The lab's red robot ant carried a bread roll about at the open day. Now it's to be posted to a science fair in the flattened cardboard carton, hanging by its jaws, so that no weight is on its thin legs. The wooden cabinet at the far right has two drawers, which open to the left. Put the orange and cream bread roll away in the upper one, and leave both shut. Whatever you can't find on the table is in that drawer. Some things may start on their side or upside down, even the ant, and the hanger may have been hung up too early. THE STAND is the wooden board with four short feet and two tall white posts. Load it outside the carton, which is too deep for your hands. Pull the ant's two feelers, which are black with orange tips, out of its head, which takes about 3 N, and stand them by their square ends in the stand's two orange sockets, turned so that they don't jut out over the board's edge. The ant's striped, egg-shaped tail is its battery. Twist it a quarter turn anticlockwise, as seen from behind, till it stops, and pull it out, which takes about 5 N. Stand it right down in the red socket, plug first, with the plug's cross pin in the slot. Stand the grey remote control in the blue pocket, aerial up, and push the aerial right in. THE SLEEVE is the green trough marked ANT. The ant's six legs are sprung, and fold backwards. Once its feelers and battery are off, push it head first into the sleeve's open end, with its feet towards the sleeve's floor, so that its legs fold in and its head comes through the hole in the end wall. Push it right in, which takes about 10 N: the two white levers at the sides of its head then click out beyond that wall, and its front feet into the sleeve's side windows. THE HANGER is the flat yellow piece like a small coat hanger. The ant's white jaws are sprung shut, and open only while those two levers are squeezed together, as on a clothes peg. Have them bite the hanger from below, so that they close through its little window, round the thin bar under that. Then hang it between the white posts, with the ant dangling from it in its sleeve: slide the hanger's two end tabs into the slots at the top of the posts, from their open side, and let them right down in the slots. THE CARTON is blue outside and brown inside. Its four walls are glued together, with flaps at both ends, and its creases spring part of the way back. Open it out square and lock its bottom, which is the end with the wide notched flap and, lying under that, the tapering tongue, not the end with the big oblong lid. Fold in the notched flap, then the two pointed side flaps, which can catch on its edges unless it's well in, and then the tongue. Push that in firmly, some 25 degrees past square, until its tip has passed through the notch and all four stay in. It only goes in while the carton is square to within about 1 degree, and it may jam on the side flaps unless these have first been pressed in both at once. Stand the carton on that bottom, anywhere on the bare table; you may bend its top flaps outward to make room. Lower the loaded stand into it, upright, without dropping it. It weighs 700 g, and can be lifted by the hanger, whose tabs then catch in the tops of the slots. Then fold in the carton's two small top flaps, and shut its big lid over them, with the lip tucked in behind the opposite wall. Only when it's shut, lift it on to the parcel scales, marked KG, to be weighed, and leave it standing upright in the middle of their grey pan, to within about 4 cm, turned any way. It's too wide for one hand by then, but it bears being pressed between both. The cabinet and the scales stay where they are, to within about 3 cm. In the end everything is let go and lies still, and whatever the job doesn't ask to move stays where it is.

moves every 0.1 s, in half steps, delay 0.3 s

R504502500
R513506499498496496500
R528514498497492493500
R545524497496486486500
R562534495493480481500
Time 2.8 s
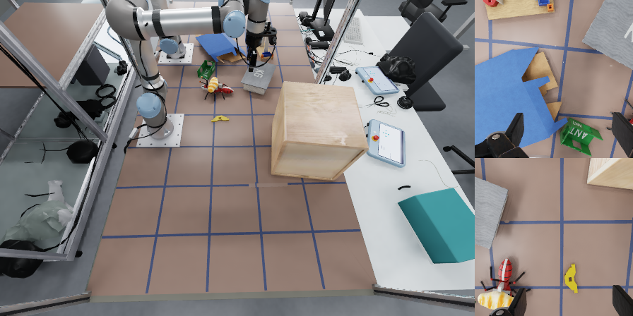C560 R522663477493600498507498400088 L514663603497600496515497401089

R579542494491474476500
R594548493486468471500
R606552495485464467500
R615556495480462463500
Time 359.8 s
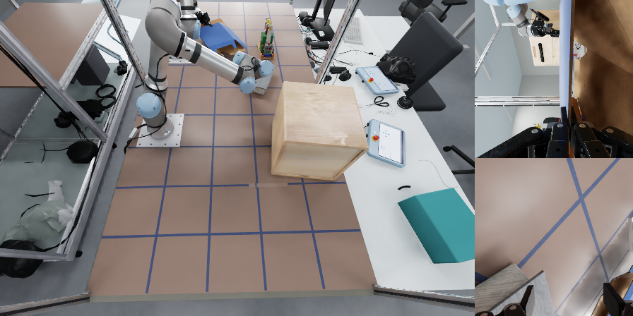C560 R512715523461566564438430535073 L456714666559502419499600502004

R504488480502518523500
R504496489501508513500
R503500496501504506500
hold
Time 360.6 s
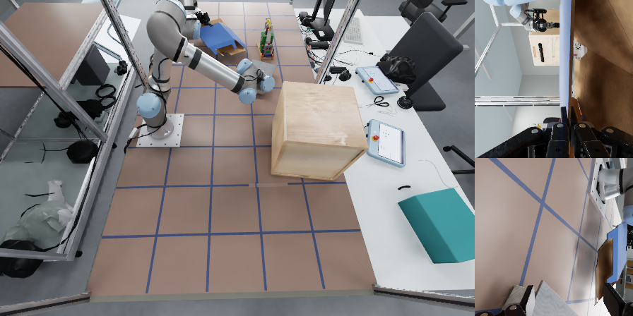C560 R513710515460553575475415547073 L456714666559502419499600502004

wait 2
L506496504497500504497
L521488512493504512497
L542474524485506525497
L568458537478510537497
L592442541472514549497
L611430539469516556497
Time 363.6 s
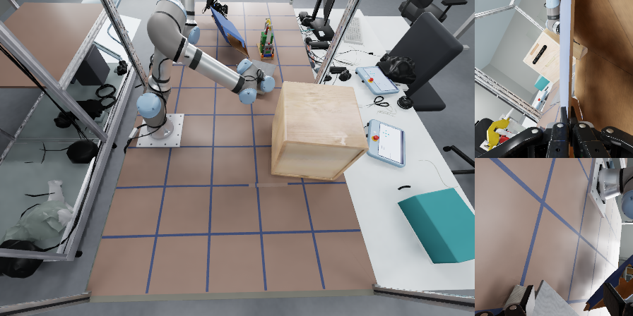C560 R513710515460553575475415547073 L485697657542506410439575476004

L496498299475514578497
L486500306477514577497
L478500316479512574497
L473502334482512566497
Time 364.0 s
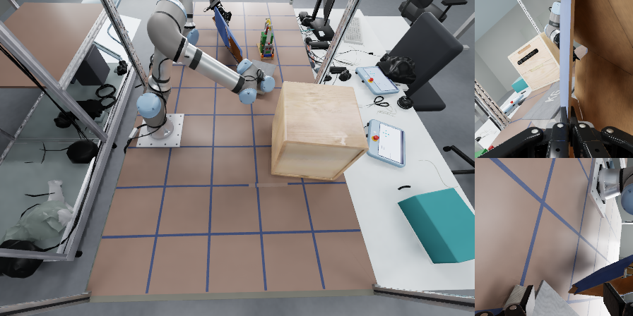C560 R513710515460553575475415547073 L488696634535507407417549473004

L470502355485510558497
L470502384489508547497
L476502416492506535497
L483502446495504522497
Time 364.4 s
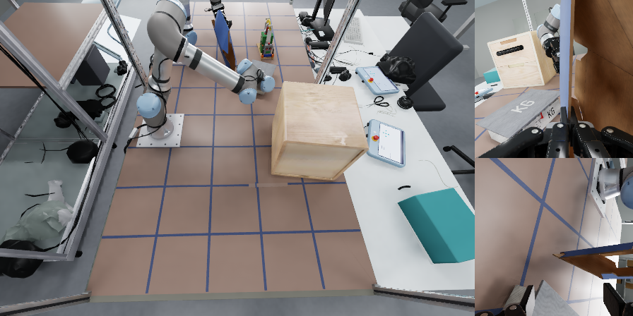C560 R513710515460553575475415547073 L486696612527508404405519474004

L490502469499502512497
L494502483
L496500491
L497500495
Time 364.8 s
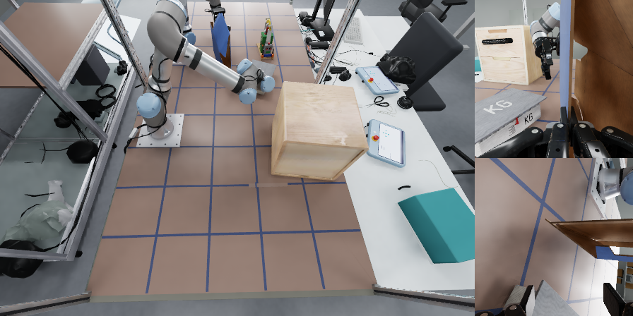C560 R513710515460553575475415547073 L484697600523508403403502477004

hold
hold
hold
hold
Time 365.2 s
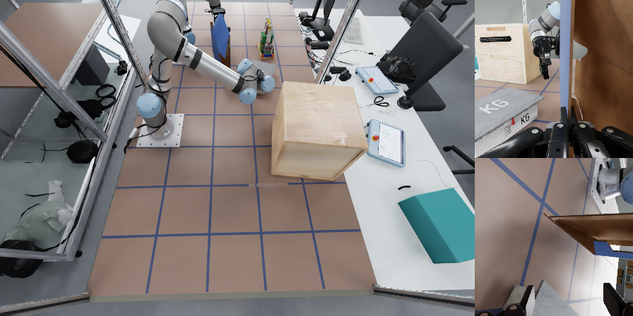C560 R513710515460553575475415547073 L483697599523509403403500477004

hold
hold
R500500500500500500460 L499512503
R500500500500500500460 L499522503
R500500500500500500460 L499532503500498500497
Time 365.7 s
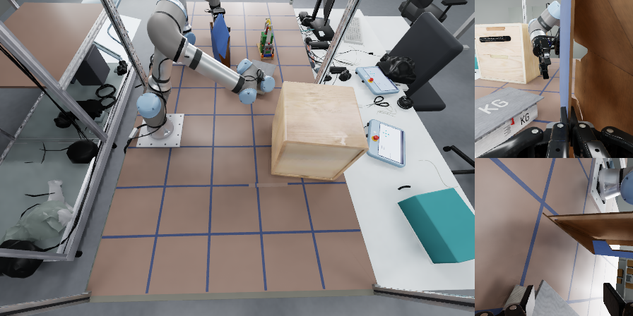C560 R513710515460553575475415547073 L483697599523509403403500477004

L497538504
R500500500500500500460 L496538502501498488497
R500500500500500500460 L494536501505498478497
R500500500500500500466 L491534500507498463497
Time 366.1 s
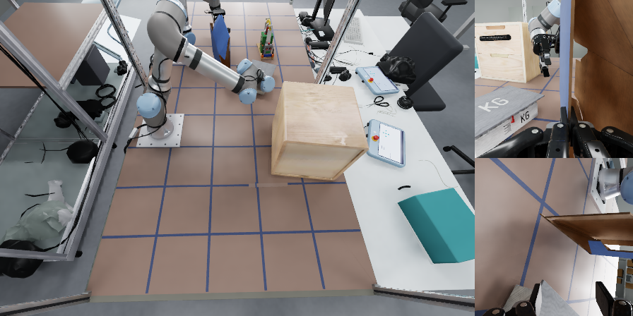C560 R513710515460553575475415547052 L483699599523509403403501477004

R500500500500500500466 L490532498510498456497
R500500500500500500477 L493524499509498463497
R500500500500500500491 L492524497509500463497
L493522499508500465497
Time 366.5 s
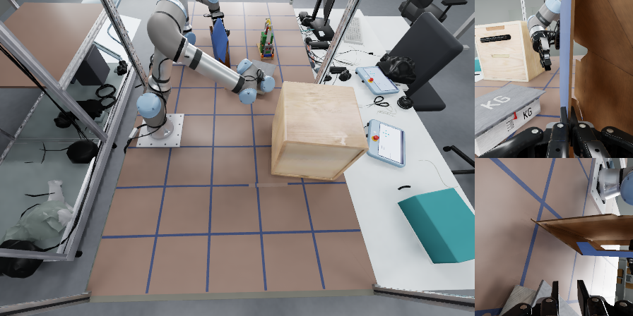C560 R513710515460553575475415547015 L482703599525509403403509476004

L493522499508500465497
L493518499505500473497
L493518499506500475497
L493518499505500478497
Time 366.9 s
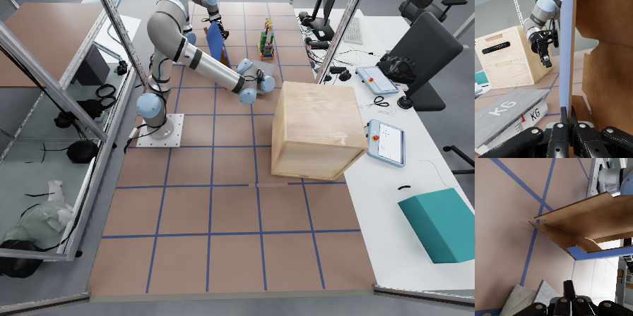C560 R513710515460553575475415547000 L481706599527508404406525476004

L496518500505500478497
L496518500503502479497
L496516500504502480497
L496514500503502483497
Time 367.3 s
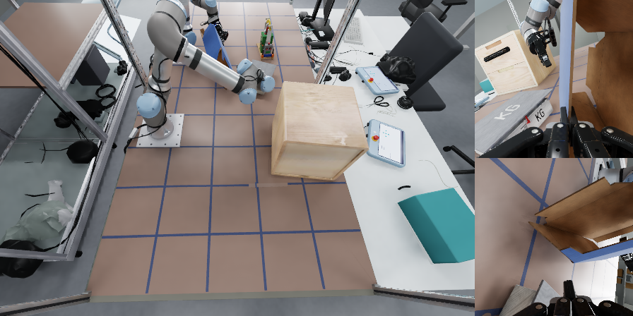C560 R513710515460553575475415547000 L481708598528508404410536477004

L496510500503500488497
L496510500503500488497
L497510499502500490497
L497510499502500490497
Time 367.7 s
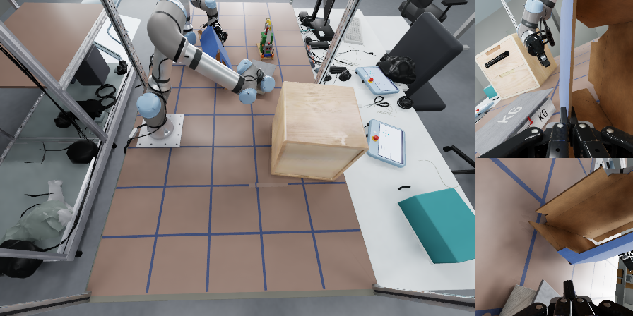C560 R513710515460553575475415547000 L480710598528507404413544478004

L497510499502500490497
L497510499502500490497
L497508499502500490497
L497508499502500490497
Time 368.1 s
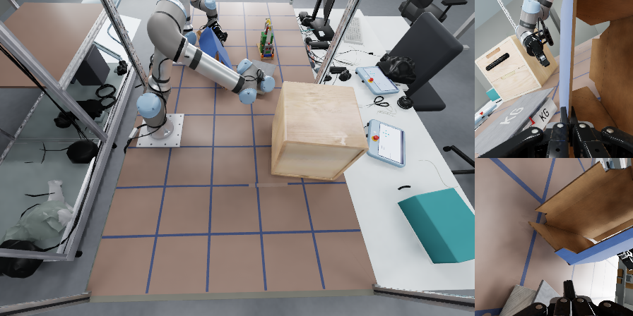C560 R513710515460553575475415547000 L480711598528507404415549479004

L498508501502500490497
L498508501502500490497
L498510501502500490497
L498510501502500490497
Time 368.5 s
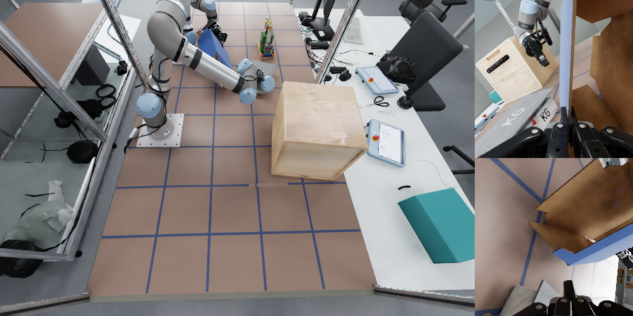C560 R513710515460553575475415547000 L480712598528507404417552479004

L497510499502500490497
L495508498501500493497
L495506498
L500500500500500500497
